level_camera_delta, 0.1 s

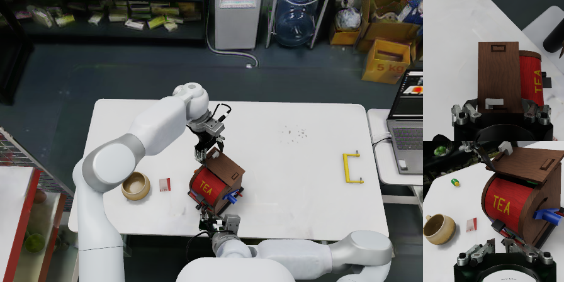R -45 1182 347, -29 70 65, 93 37 2, 17. L -13 1139 521, 19 96 -18, -68 0 -74, 78. Camera 1338, -2 89 46, 100 2 0

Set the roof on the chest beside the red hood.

R500500500500500500501 L500501499500500500459
